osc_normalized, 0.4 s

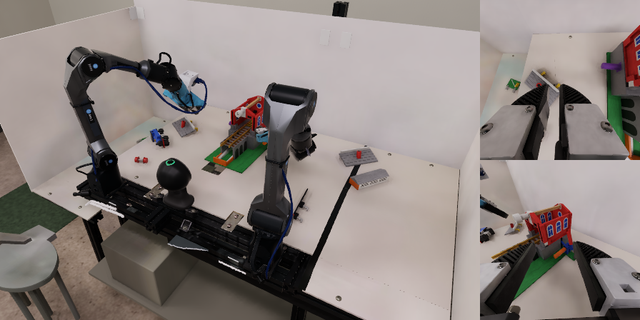R 394 -106 269, 68 69 -26, 71 -70 0, 70. L 389 230 259, 62 15 -77, 10 -99 -11, 17. Camera -543 -509 840, 71 40 -57, 49 -87 0

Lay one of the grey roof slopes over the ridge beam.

[0.000, 0.000, 0.000, 0.000, 0.000, 0.000, -0.50, -0.102, 0.198, -0.125, 0.026, 0.072, 0.089, 0.60]
